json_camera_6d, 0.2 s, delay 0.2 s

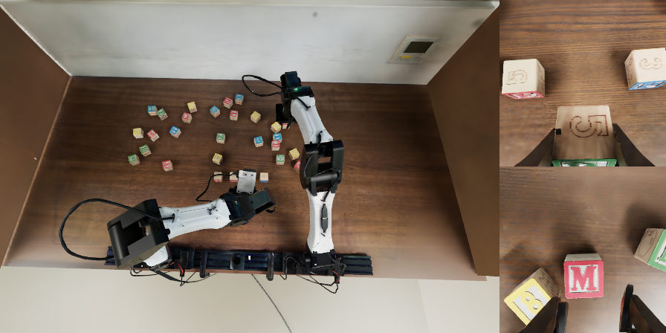R 152 -189 996, 4 7 100, 100 -3 -4, 39. L -10 78 896, 6 -32 95, 100 7 -4, 30. Camera 933, 0 -36 -93
{"right": {"position": [0.152, -0.189, 0.996], "rotation": [-0.028, -0.997, 0.071, 0.999, -0.031, -0.039], "gripper": 0.039}, "left": {"position": [-0.010, 0.078, 0.896], "rotation": [0.058, -0.946, -0.318, 0.997, 0.073, -0.035], "gripper": 0.030}}

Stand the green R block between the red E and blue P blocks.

{"right": {"position": [0.149, -0.203, 0.999], "rotation": [-0.039, -0.994, 0.100, 0.999, -0.038, 0.006], "gripper": 0.038}, "left": {"position": [-0.010, 0.084, 0.906], "rotation": [0.033, -0.917, -0.397, 0.999, 0.034, 0.005], "gripper": 0.019}}
